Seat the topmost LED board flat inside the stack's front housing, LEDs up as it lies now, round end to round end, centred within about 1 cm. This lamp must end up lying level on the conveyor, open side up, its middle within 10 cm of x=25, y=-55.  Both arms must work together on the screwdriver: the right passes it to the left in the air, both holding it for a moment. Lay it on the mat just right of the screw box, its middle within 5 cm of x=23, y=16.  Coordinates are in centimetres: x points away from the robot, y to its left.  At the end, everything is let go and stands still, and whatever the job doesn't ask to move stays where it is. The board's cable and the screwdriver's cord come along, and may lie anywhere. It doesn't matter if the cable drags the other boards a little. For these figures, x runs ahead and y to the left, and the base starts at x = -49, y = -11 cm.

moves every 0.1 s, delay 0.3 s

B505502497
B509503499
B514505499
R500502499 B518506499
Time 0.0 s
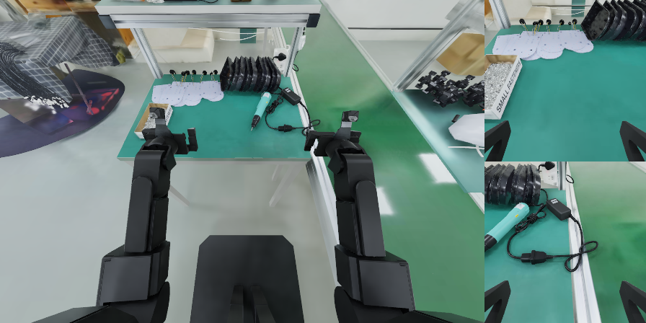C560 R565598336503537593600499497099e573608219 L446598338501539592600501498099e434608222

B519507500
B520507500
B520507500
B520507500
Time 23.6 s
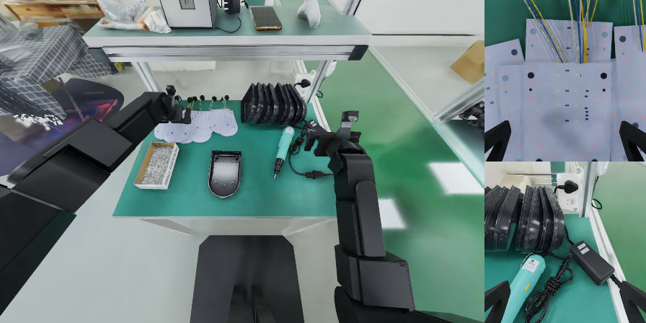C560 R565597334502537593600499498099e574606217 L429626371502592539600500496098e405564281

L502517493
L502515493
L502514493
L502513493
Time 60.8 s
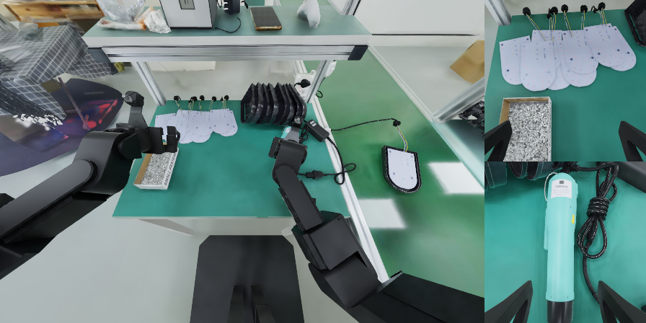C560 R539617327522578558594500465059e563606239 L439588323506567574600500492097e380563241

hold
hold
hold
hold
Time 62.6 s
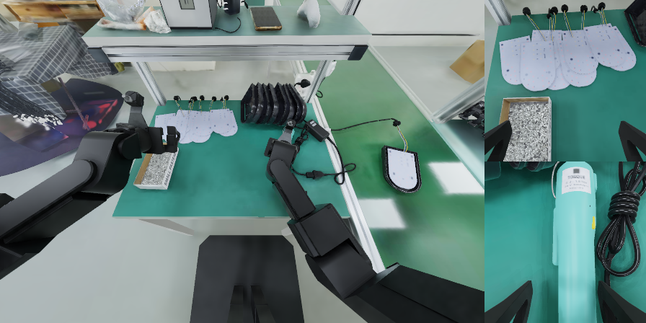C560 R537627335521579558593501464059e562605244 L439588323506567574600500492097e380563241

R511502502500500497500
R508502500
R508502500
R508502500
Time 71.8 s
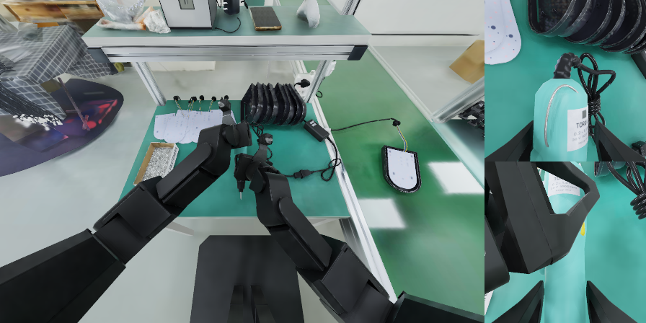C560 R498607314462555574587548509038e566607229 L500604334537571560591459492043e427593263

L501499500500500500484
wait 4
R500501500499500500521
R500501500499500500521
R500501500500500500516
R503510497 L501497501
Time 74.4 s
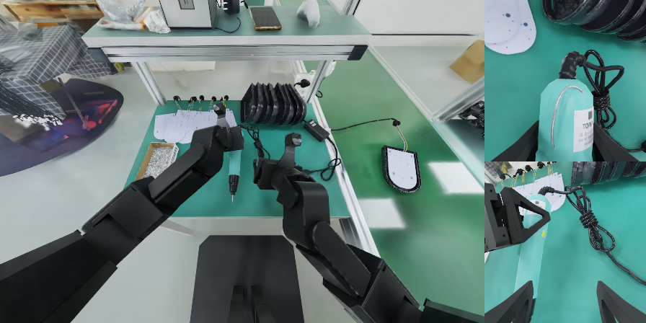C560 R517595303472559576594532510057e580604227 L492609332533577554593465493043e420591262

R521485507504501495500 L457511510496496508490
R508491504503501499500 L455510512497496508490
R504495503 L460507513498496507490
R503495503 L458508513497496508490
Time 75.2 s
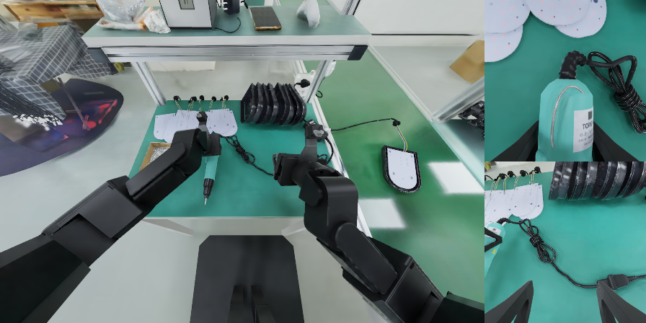C560 R528590304480560578598520510057e588601230 L471620331519588544598480497043e409585259

R502498501 L474512510500496504490
L475510507499496504490
L477511504499496503490
L479511504499497502490
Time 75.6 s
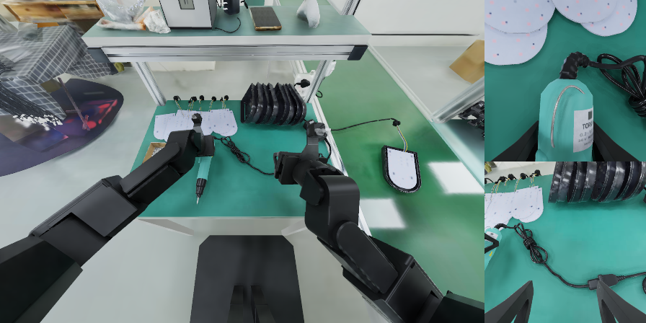C560 R528589305480559578597520510057e588601231 L466624333516588544599484497043e406583259

L479512503498497502490
L478512502499496502490
L479511503499496502490
L479512502498496503490
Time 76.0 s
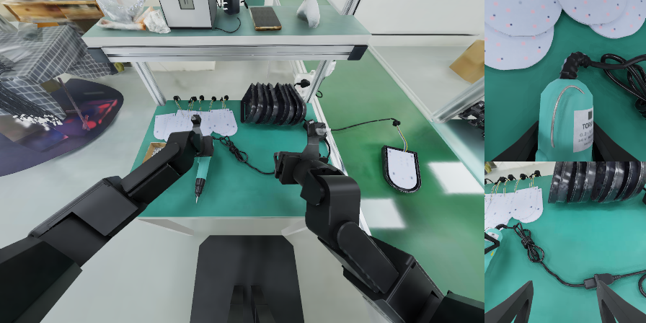C560 R528589305480559579598520510057e588601231 L464627334516589544599484496043e406584258

L480510503499496503490
L482508503499497502490
L483506502499497502490
L483504503499497502490
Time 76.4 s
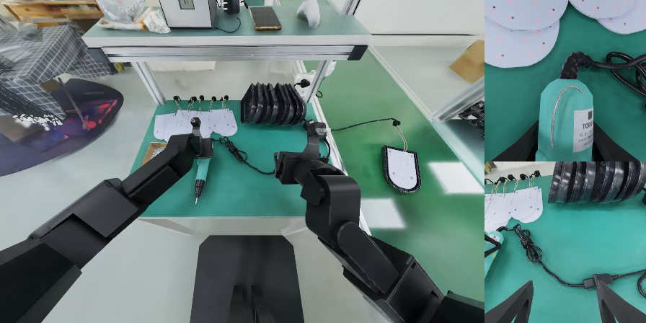C560 R528589305480559579598520510057e589601231 L463629334515588544599485497043e406584257

L483504502499497502490
L483504502499497502490
L483504502499497502490
L484504502499497502490
L487504501499497502490
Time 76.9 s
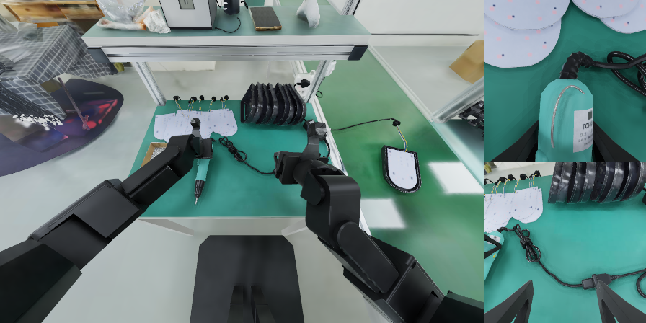C560 R528589305480559579598520510057e589601231 L463630334515588544599484497043e406584257

L491504500
L493504500
L493504500
L493504500499499501522
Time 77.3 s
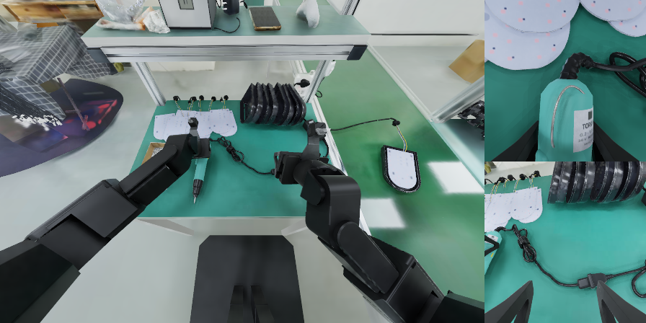C560 R528589305480559579598520510057e589601231 L461630335514589544599485498043e405584257

L493504500499499501522
L494503500499499501516
L502503499
L503503499
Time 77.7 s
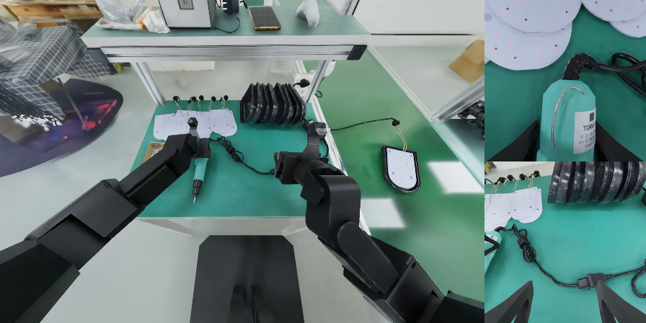C560 R528589305480559579598520510057e589601231 L458630335513589544599486500062e405584257

L503502499
L503502499
L502497496
L501492494
L500480490
L500470487503502500500
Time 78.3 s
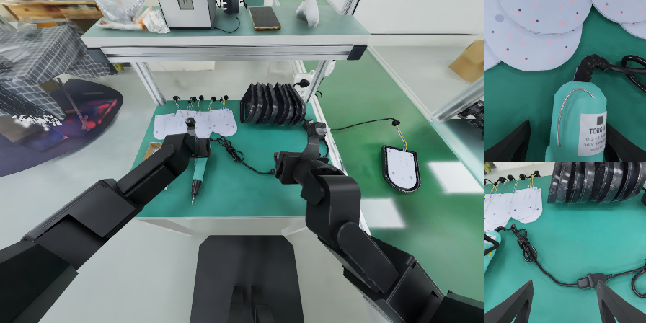C560 R528589305480559579598520510057e589601231 L458630335512589544599486501063e403583256

L500459487507502500500
L504456485509502499500
L506453484511502498500
L506451483511502498500
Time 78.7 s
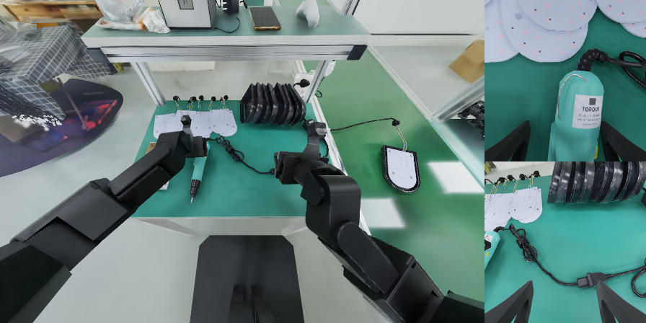C560 R528589305480559579598520510057e589601231 L455622332510589545599487503063e400581255

L506467488507503499500
L507484494504503499500
L505495497
L505496497
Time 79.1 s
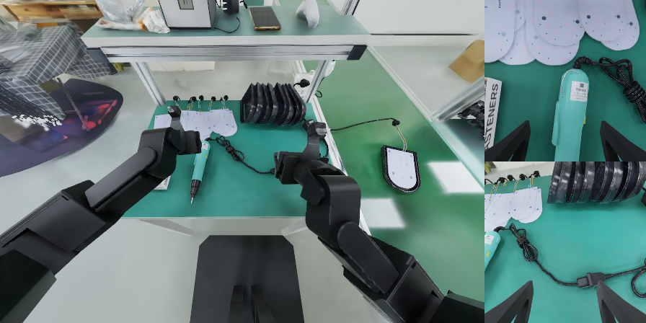C560 R528589305480559579598520510057e589601231 L455606327510583555599487502063e397579253

L505497496
L505497496
L505498497
L503499498
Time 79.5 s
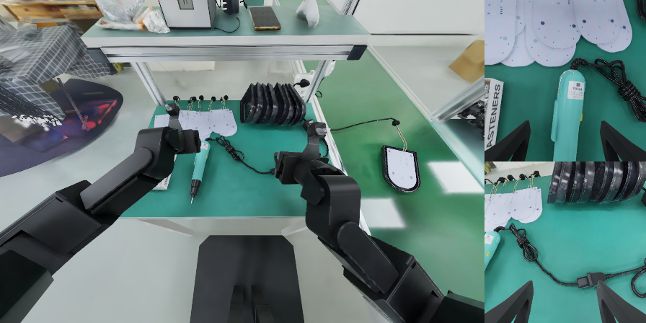C560 R528589305480559579598520510057e589601231 L455606327510583556599487502063e396578253

L502500498
hold
hold
hold
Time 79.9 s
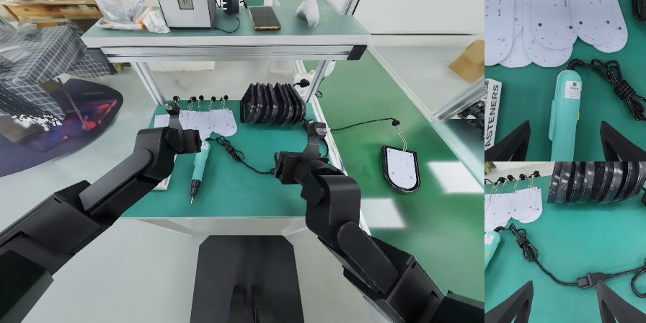C560 R528589305480559579598520510057e589601231 L456605327511582556599486501063e396578253

hold
hold
hold
hold
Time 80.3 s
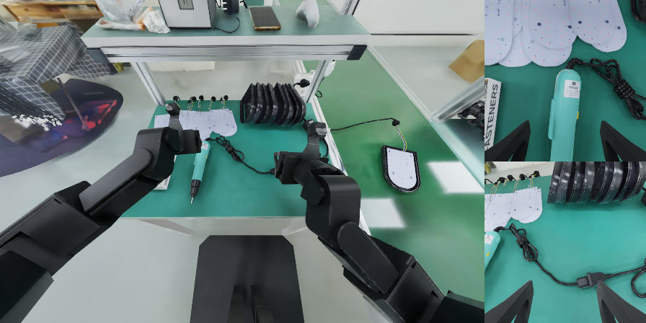C560 R528589305480559579598520510057e589601231 L456605327511582556599486501063e396578253

hold
hold
hold
hold
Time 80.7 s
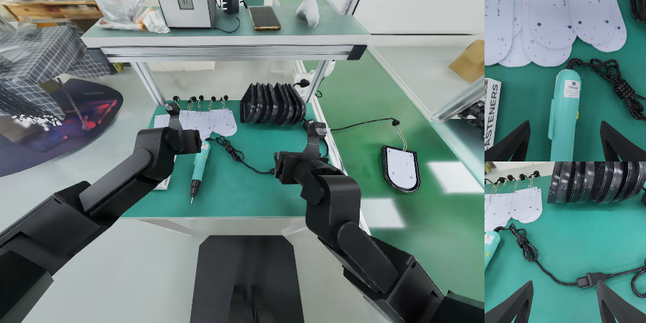C560 R528589305480559579598520510057e589601231 L456605327511582556599486501063e396578253

hold
hold
hold
hold
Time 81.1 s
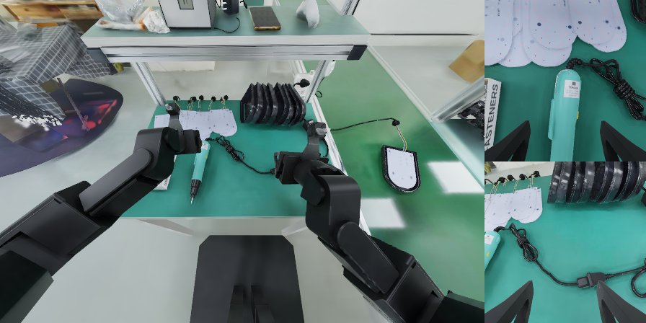C560 R528589305480559579598520510057e589601231 L456605327511582556599486501063e396578253

done
